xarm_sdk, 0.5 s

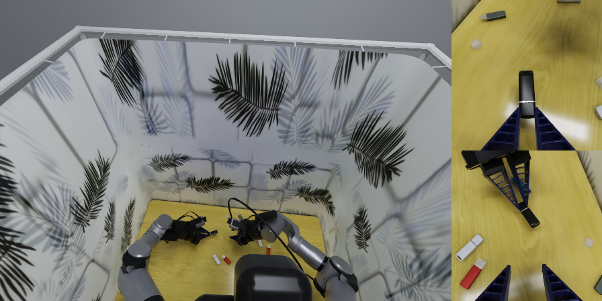R 438 41 124, 20 66 -73, 97 -22 7, 36. L 465 164 48, 22 -75 -63, -96 -29 2, 17. Camera -49 74 1251, 68 1 -73, 3 -100 2
right.set_servo_cartesian([438.3, 40.7, 124.0, 174.3, -43.1, 81.2])
right.set_gripper_position(293)
left.set_servo_cartesian([464.9, 164.5, 48.4, 178.0, -51.1, -71.3])
left.set_gripper_position(143)

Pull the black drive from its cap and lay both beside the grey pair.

right.set_servo_cartesian([434.6, 37.1, 130.6, 171.9, -40.5, 88.9])
right.set_gripper_position(294)
left.set_servo_cartesian([449.7, 128.7, 77.9, 184.6, -56.1, -86.1])
left.set_gripper_position(0)
